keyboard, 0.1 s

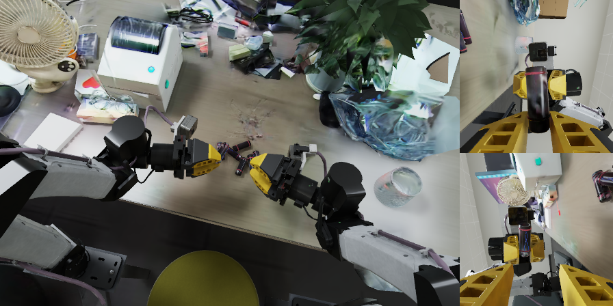R 95 557 230, -86 15 49, 10 99 -14, 40. L 4 547 243, 100 8 0, 8 -99 7, 17. Camera 698, 6 90 43, 100 -7 0

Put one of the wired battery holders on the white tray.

R> a2 f1 s1 e1 l2 x1 L> a11 r2 w1 i2 q1 j2 x14
